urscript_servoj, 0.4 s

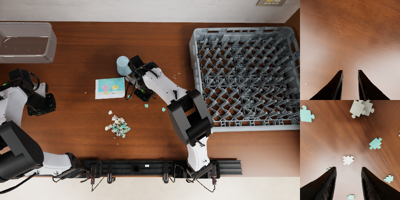R joints 33 118 85 -56 1 -18, 327 -41 36, 1 0 -100, 76 -65 1, 37. L joints 27 94 61 -57 -1 7, 246 378 71, 0 1 -100, 35 -94 -1, 23. Camera 32 -45 885, 30 -1 -95, 0 -100 1
servoj([0.5777, 2.0679, 1.4904, -0.9839, 0.0100, -0.3062]) # right
rq_move(154) # right
servoj([0.4772, 1.6382, 1.0631, -0.9926, -0.0244, 0.1160]) # left
rq_move(192) # left

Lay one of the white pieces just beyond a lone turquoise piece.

servoj([0.5791, 2.1000, 1.4823, -0.9489, 0.0059, -0.2902]) # right
rq_move(156) # right
rq_move(191) # left
